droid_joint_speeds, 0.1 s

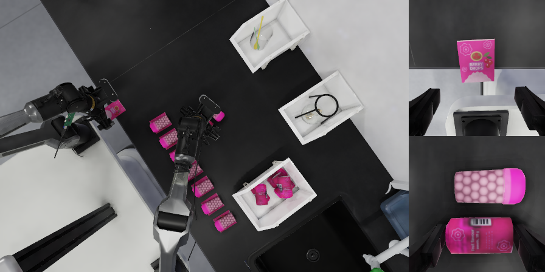R joints 46 143 -126 -7 66 32, 399 76 16, 24 8 -97, 30 -95 0, 73. L joints 4 63 -26 0 58 5, 130 303 58, 1 0 -100, -2 -100 0, 84. Camera 336 -26 935, 4 6 -100, 82 -57 0

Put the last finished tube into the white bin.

[0.00, -0.15, 0.02, -0.01, 0.04, -0.02, 0.39, 0.00, 0.00, 0.00, 0.00, 0.00, 0.00, 0.14]
